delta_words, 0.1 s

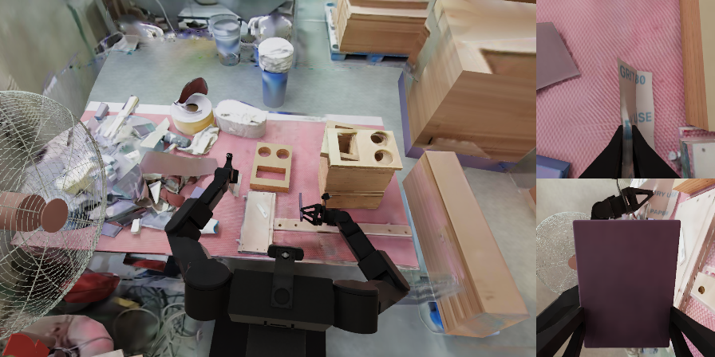R 181 1124 598, -97 7 22, 11 97 20, 71. L -156 1196 831, 7 85 52, 99 -1 -12, 8. Camera 1282, 2 82 57, 100 -3 0

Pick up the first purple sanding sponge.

R left 23 down 6 away 12 tipnear 3 cw 2 tipleft 4 close 10 L left 26 down 23 near 3 tipnear 1 ccw 1 tipleft 1 close 8
